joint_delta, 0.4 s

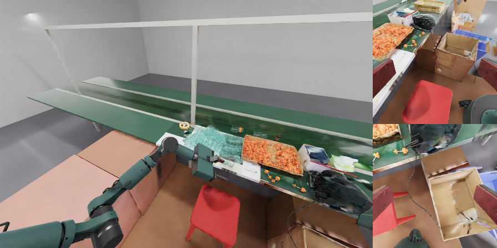R joints 90 -76 100 138 -7 -107 -145, 286 -646 229, 40 -40 -82, -70 -72 0, 86. L joints -127 -119 131 -67 -48 66 50, 505 -168 273, -11 -88 -47, -99 12 1, 86. Base. Head 0 36. Camera 157 -2 780, 81 0 -58, 0 -100 0

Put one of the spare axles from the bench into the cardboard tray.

B518493517
